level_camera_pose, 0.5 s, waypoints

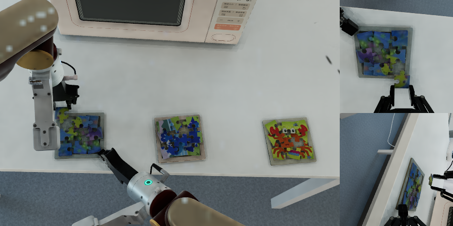R -82 878 237, -58 58 58, -36 -82 45, 0. L -177 852 342, 0 100 -3, -100 0 -9, 27. Camera 892, 7 93 36, 100 -8 0
R479720309442558558464418545000 L456713335500600497400500491027

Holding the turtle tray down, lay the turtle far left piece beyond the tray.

L454714347500600504400501491022
